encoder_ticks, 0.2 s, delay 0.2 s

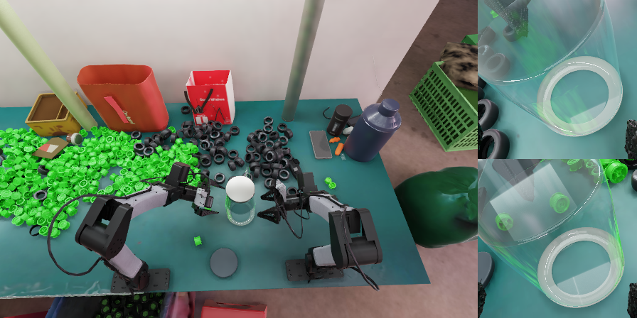R joints 3 82 29 -16 -68 -41, 220 -141 95, 9 93 -36, 88 -25 -41, 94. L joints -27 97 48 -5 56 76, 253 24 100, -9 -89 -45, -87 30 -40, 93. Camera -133 -38 990, 54 -3 -84, -6 -100 -1
2085,2976,2379,1864,1278,1583,94,1745,3157,2594,1989,2682,2918,93

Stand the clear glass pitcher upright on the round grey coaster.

2089,2967,2376,1857,1243,1587,94,1743,3160,2602,1995,2693,2910,94
